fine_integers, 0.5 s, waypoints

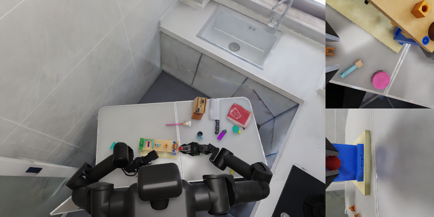R 260 -162 75, 14 87 -48, -99 16 -1, 22. L 156 52 138, -4 -41 -91, -91 -36 20, 36. Camera 76 -20 1373, 35 -2 -93, -8 -100 0
25964,-16226,7485,-14167,16619,8367,2180,15590,5211,13776,23061,-15012,2802,3633

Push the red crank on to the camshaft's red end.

25946,-16241,7413,-14171,16631,8336,933,13807,5916,10094,25080,-18351,-1278,3530
